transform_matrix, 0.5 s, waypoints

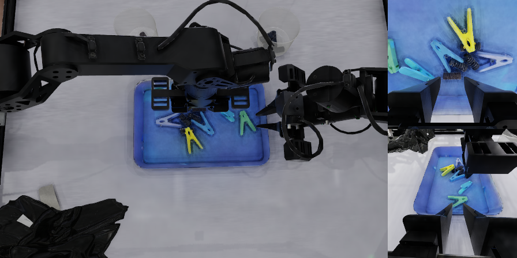R 28 -116 41, 2 72 -70, 100 -2 1, 20. L 65 10 28, 0 1 -100, 1 100 1, 35. Camera -128 27 707, 21 -1 -98, -3 -100 0
right matrix: 0.009 1.000 0.016 0.028 0.698 -0.018 0.716 -0.116 0.716 0.005 -0.698 0.041; gripper: 0.020
left matrix: -1.000 0.012 0.002 0.065 0.012 1.000 0.012 0.010 -0.002 0.012 -1.000 0.028; gripper: 0.035

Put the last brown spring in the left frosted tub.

right matrix: 0.009 1.000 0.016 0.028 0.699 -0.018 0.715 -0.116 0.715 0.005 -0.699 0.041; gripper: 0.019
left matrix: -1.000 0.013 0.001 0.065 0.013 1.000 0.014 0.010 -0.001 0.014 -1.000 0.016
